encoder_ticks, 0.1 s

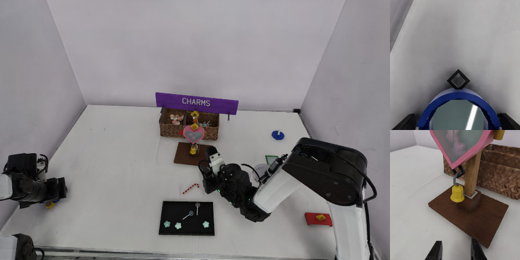R joints 53 119 41 61 21 6, 333 -51 72, 82 51 -27, 53 -85 0, 27. L joints 16 73 20 -7 -1 -4, 247 475 16, 47 16 -87, 33 -94 0, 83. Camera -163 -11 691, 75 0 -67, 2 -100 2
2655,3398,2515,2737,2282,2118,27,2225,2879,2275,1968,2033,2006,83

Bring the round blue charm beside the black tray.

2655,3398,2515,2737,2282,2118,27,2225,2879,2274,1968,2033,2005,55
